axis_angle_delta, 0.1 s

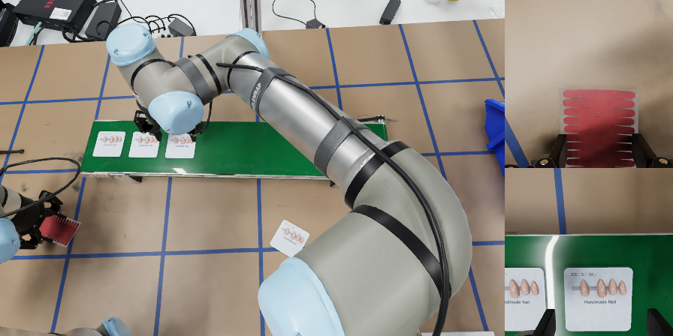R 574 192 111, 0 0 -100, -7 -100 0, 83. L 384 525 9, 0 0 -100, 93 -36 0, 59. Camera 173 -22 811, 41 4 -91, -2 -100 -5

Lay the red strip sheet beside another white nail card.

right position: 0.0 0.0 0.0; gripper: 8.3
left position: 0.0 0.0 1.8; gripper: 5.0
